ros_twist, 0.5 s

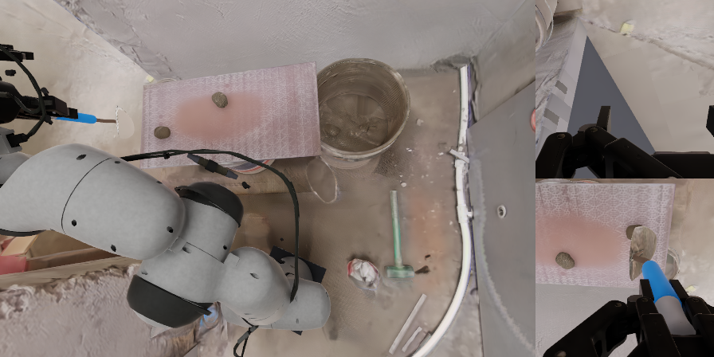R 221 89 664, 21 -1 -98, -40 91 -9, 23. L 350 529 515, 48 -1 -88, 0 100 -1, 89. Camera 216 -520 1168, 7 24 -97, 38 -90 -20

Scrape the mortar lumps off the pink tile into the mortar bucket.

right_twist: {linear: {x: -0.003, y: 0.007, z: 0.000}, angular: {x: 0.00, y: 0.00, z: -0.01}}
right_gripper: {position: 0.000}
left_twist: {linear: {x: 0.000, y: 0.000, z: 0.000}, angular: {x: 0.00, y: 0.00, z: 0.00}}
left_gripper: {position: 0.089}
